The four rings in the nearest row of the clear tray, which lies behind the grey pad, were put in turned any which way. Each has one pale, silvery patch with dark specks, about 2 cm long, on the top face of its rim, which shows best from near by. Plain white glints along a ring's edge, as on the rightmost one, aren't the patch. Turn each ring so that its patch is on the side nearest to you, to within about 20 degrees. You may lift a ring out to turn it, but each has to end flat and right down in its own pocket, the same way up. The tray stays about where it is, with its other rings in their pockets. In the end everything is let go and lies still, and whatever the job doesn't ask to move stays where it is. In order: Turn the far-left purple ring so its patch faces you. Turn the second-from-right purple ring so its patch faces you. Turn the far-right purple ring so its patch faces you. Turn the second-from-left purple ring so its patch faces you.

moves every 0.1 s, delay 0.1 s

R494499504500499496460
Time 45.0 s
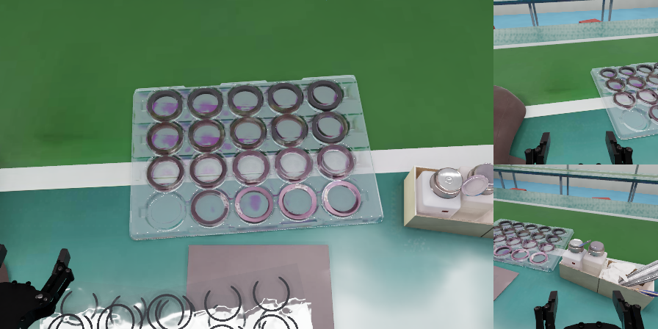C565 R584641275469527591594497533070e582620137 L438647292506530595600502493070e427631148

R487499508500498493460
R475497514499496488460
R468496518498495484472
R457493524498492480484
R451493528497490478494
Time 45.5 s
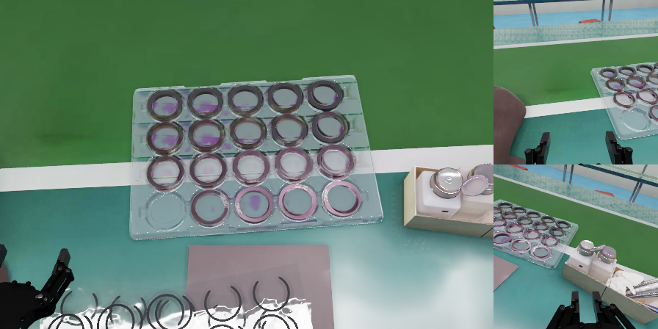C565 R575642280472536589590478537015e587622142 L438647292506530595600502493070e427631148

R447492530496488477500
R448492530495487476500
R447492531494485476500
R447493531493484476500
R450495532492483476500
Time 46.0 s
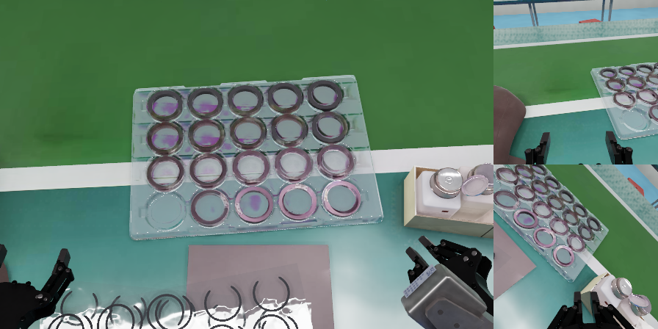C565 R549642292474558577563450559012e601624172 L438647292506530595600502493070e427631148

R451496533491482476500
R453497535490481477500
R454499536489481478500
R455504535488480479500e465460585
R455509533486479480500
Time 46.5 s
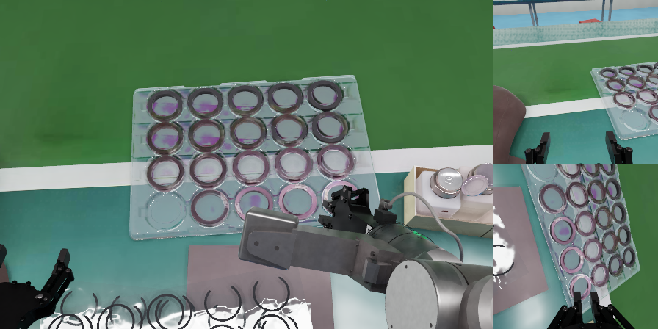C565 R524647305480582554517449584012e598612220 L438647292506530595600502493070e427631148

R461519530483479482500
R465526527482478484500
R476531519482481487500e443464536
R485532511483484489500e444467525
R497524510489488491500
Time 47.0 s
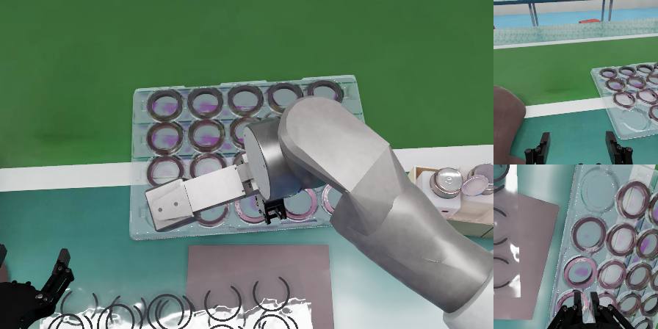C565 R506661314491598519469479593012e571596244 L438647292506530595600502493070e427631148

R499518504491492495500
R500510501495496498500
R501502501
hold
hold
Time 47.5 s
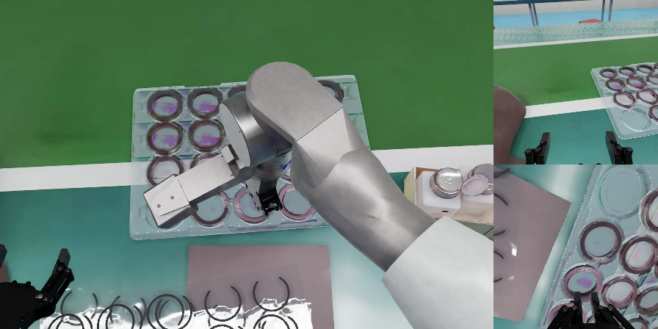C565 R506667316496600508459491591012e557591247 L438647292506530595600502493070e427631148

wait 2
R499509500500500500495
R497518499500500499495
R498521497
R499519498
R501511499500500500527
R500504499500500500527e501495502
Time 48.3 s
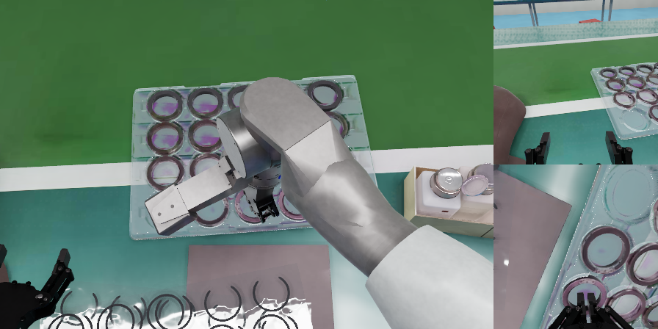C565 R505674315497600508459491591009e554592246 L438647292506530595600502493070e427631148

R500500500501483499518e503490504
R504499502502465496510
R504498501503454495510
R503497501504449495510
R503497501504447495510
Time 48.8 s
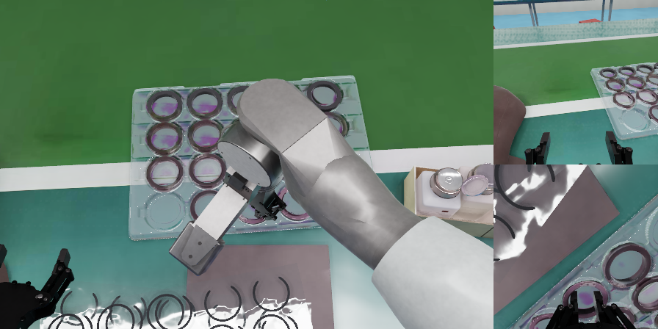C565 R504674315496600509417492556020e555589248 L438647292506530595600502493070e427631148

R503498502504447495510
R503499502503457495510
R502499502502467495510
R500499502501482497496
R501499501501496499500
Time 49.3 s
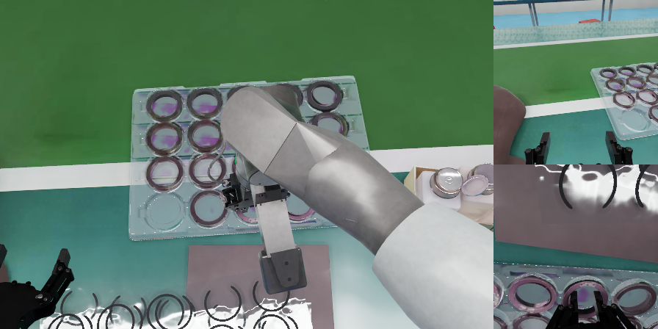C565 R505674315495599510402497481020e554584249 L438647292506530595600502493070e427631148

R500498501
R500497500
R500493501500500500493
R500490501500500500493
R508486501499484498495
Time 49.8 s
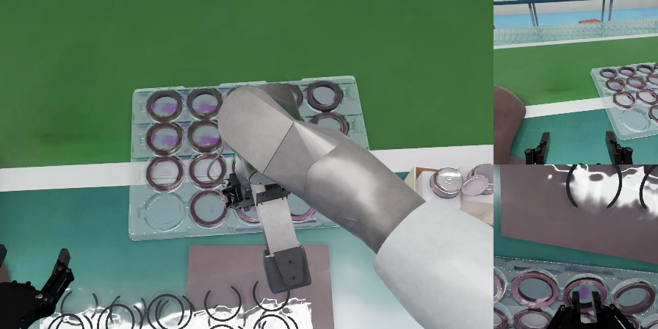C565 R505672315496599511402499479014e554582249 L438647292506530595600502493070e427631148

R515483501499468497500
R529486504499459495500
R540489503498449492500e499457505
R546494500497443491500e499463504
R553497496495436489500e501469503
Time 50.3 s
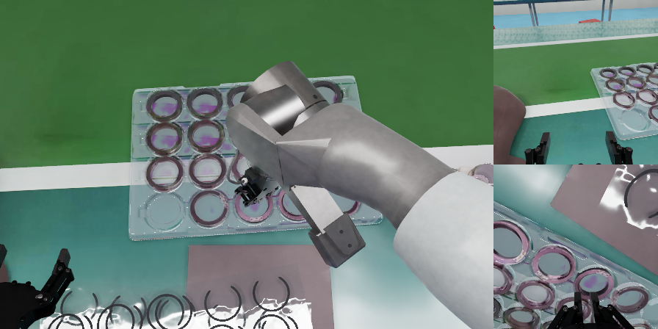C565 R509667318493599511420501440011e556574251 L438647292506530595600502493070e427631148

R550499489493448488500e501477502
R544499484491463488500e501485501
R531499487493481491500
R510499498499496497500
hold
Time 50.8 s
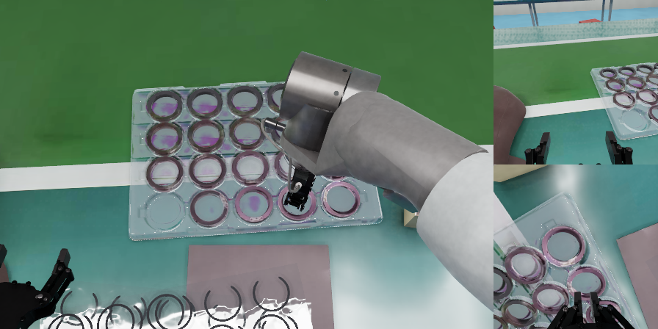C565 R521667317499600504459504409011e556567252 L438647292506530595600502493070e427631148

hold
hold
hold
R499510500499500500500
R499520499
R499523497
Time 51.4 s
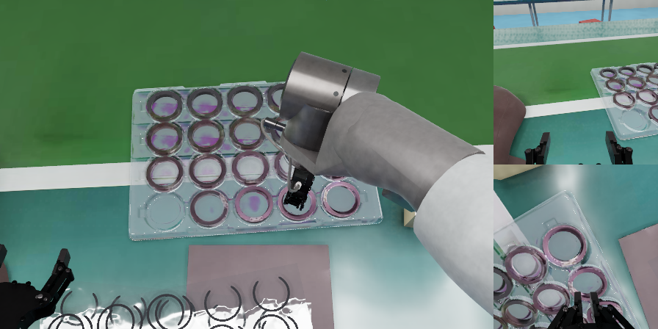C565 R521669317499600504459503409011e555569252 L438647292506530595600502493070e427631148

R500520497
R500511499499500500520e500517498
R500505498499500500520e503512499
R497502496499517503514
R500501496499532502510
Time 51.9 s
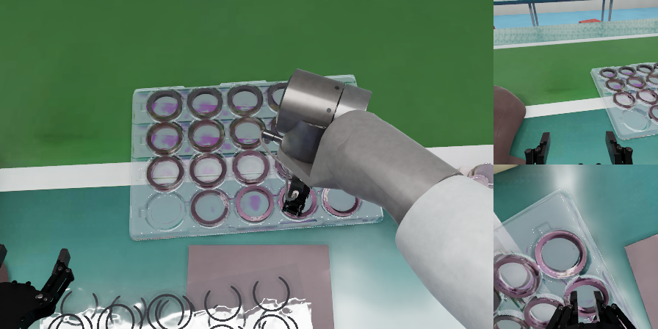C565 R521674317499600504455503411020e554576251 L438647292506530595600502493070e427631148

R499500496498539502510
R498500496498542502510
R497501496499541503510
R503500498499545500510
R504500496498553500510
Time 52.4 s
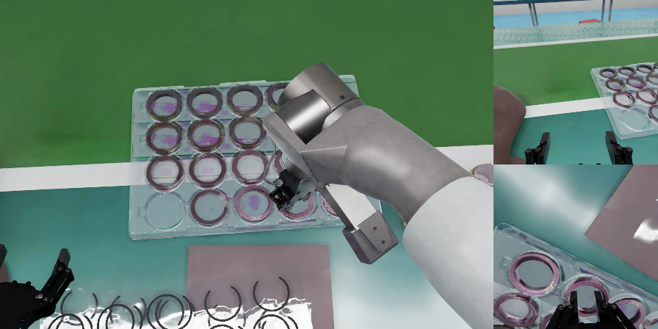C565 R520674317497600505414500449021e556579250 L438647292506530595600502493070e427631148

R505500493496561501510
R505500488494572502510e517506499
R506501482491581503510e518506499
R510501475487586504510e518506499
R509502471486584505510e517506498
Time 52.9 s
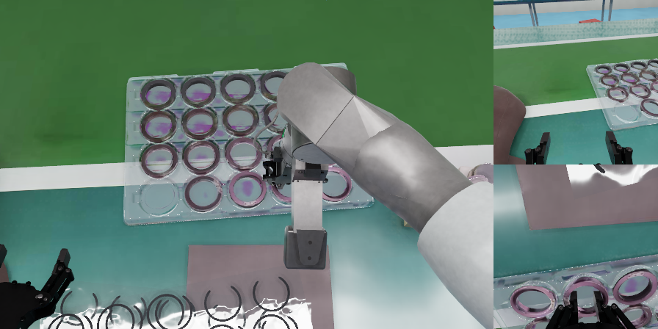C565 R519673323497599514402494518021e560580250 L438647292506530595600502493070e427631148

R506503474488576505510
R501503481492569504510
R499502488495563504510
R498502493497559504510
R499503496498546502510
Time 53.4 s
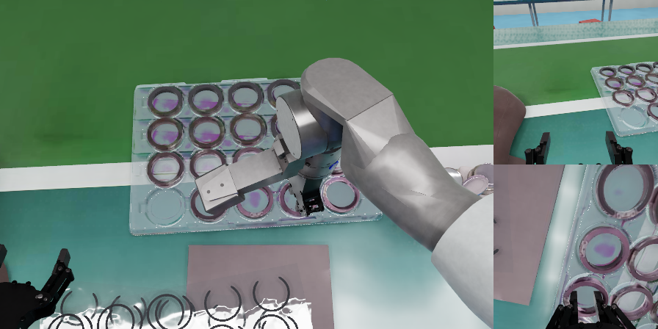C565 R521673317499600504481496598021e564583250 L438647292506530595600502493070e427631148

R498503498499532502510
R497503498500516501496
R498502499500504500500
R499500499
R499498500
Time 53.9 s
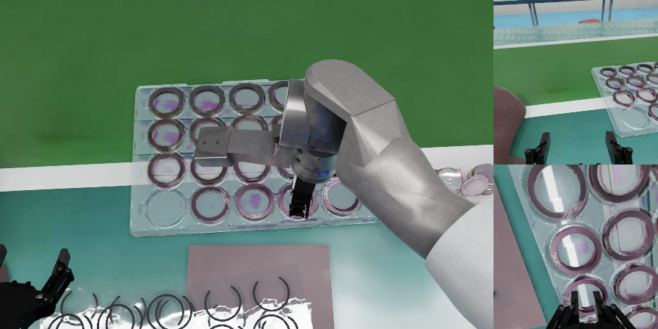C565 R521674316499600503520497598018e564585249 L438647292506530595600502493070e427631148

R499493500500499500493
R500488500500500500493
R509485501500500500495e513485503
R517484502e518483502
R531487506
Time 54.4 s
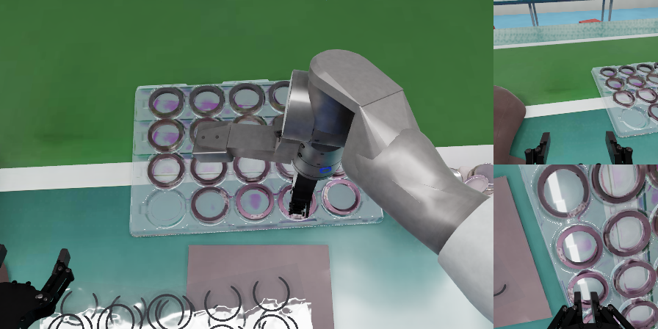C565 R522669315498600502520499598012e567582250 L438647292506530595600502493070e427631148

R535491504
R534498502
R529502502
R516503501
R506502500
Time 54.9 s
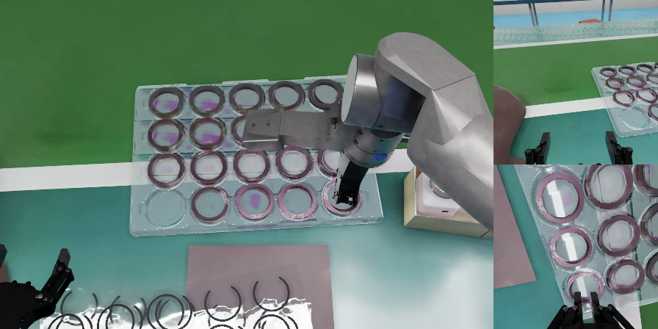C565 R536666318499600503520498598011e577579249 L438647292506530595600502493070e427631148

hold
hold
R501502500
R501502500
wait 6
R501510501
R502521501501500499500
R502522499
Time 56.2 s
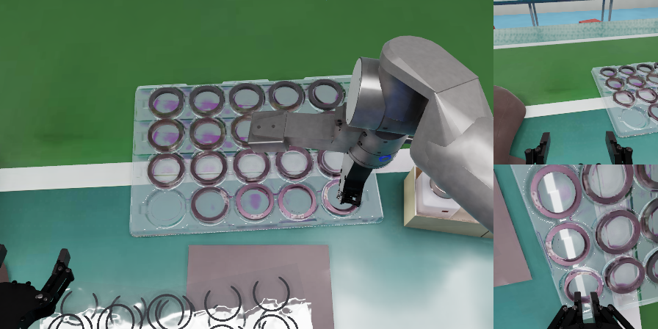C565 R538669318499600504520497598011e577580249 L438647292506530595600502493070e427631148

R500518498
R500509500500500500520
R500503500500500500520
R500499500500483500513
R499499499500466499510
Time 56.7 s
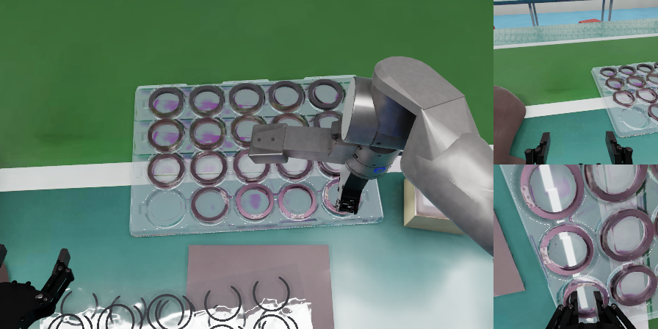C565 R538675318499600504515496599020e575583249 L438647292506530595600502493070e427631148

R502498499500455498510
R503497500500449497510
R505497501500448497510
R503497501500448497510
R502498502501448498510 L505499502499501503460
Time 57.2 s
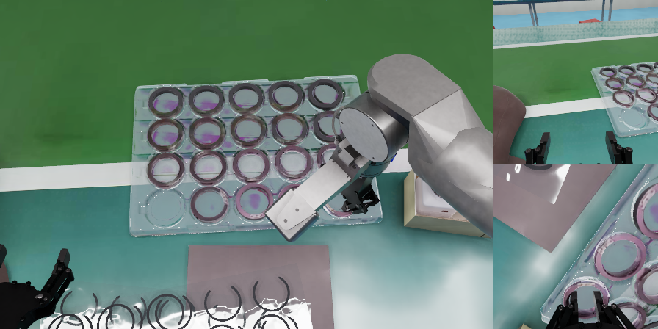C565 R538675317499600503432497574020e574580250 L438647292506530595600502493070e427631149

R501498501501448498510 L511498505498502506460
R502498502501457498510 L521494509496504511460
R501499502500466498510 L527492512495506514472
R501499502500483499496 L535489516493508516484
R500499501500497499500 L538491518491509519494
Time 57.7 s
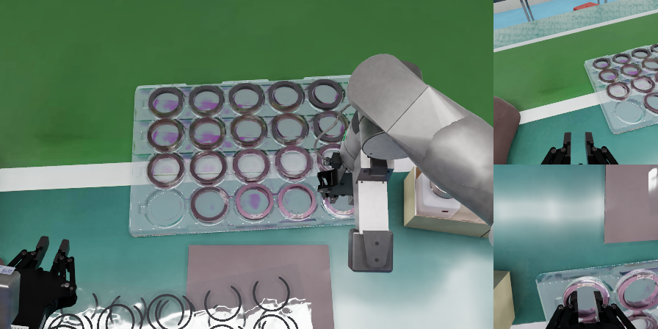C565 R538675318499600503400499505020e570577251 L446648296505541591597518486015e425632158

R500497502501500500504 L541489520491512519500
R500496502 L541491520489513519500
R501491501500500500491 L540493520487513519500
R501486501500501500491 L539496520490515517500
R500489502501500500493 L523495514492508511500
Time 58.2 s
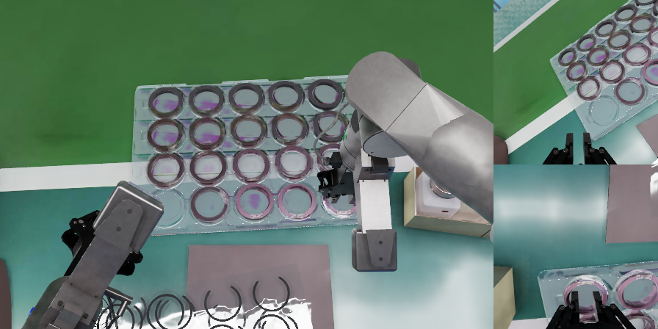C565 R538673317500600503400500503015e572576251 L465646304508562578581542459012e421632188

R501478500506500501500 L521501511486507513500e572512523
R502464497511500501500 L532509510478509515500e572501542
R511448488515500502540 L539519512470514519500e550479570
R518441480519499502540 L546522515466519522500e523452592
R530448469520499502540 L545528515463523522500e507423607
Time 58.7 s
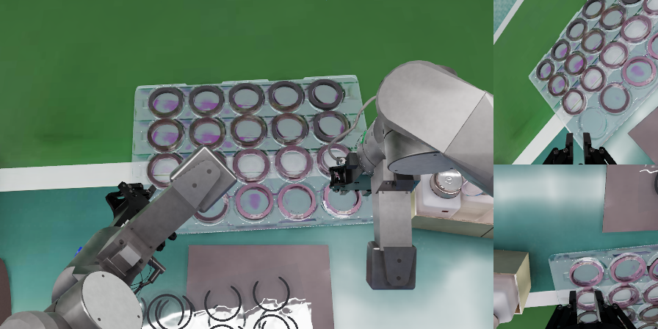C565 R541658315499598520400498503032e591565246 L477649310509576564564545438012e432628205

R536457462519499502528 L532528518466524522500e509409600
R536474462516500502516 L506523520475519519500e518423568
R531484468513500502506e546509446 L494521518481515513500
R517493481506500502500 L498520507485511506500
R505498493 L497515504489507504500
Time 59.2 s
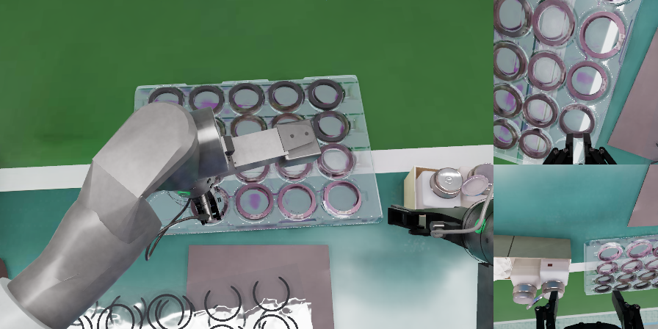C565 R557643300495588547400494501069e621559224 L490664315504599516526514405012e439600238

R499498500 L497508502494503502500
L497501502
hold
hold
hold
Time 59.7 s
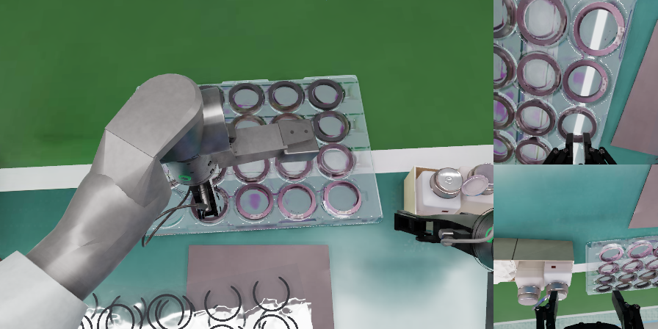C565 R558642299495588547400493501069e622560221 L489667315503600508522507403012e445595240

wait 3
L500509501502500500500
L500518502
L499522499
L500519498e501500500
L501511499500500499520e497496502
L495503502501501502520
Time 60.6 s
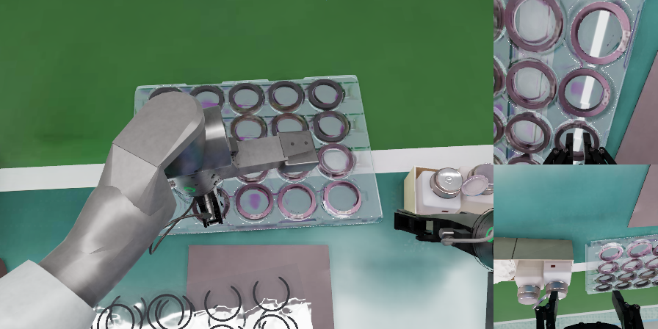C565 R558642299494588548400493501069e622560221 L490674316504599510522508403015e446596240

L495500501501516503513
L497500499501532504510
L496499500502543505510
L496498500502550506510e490482507
L496498500502551506510e494480507
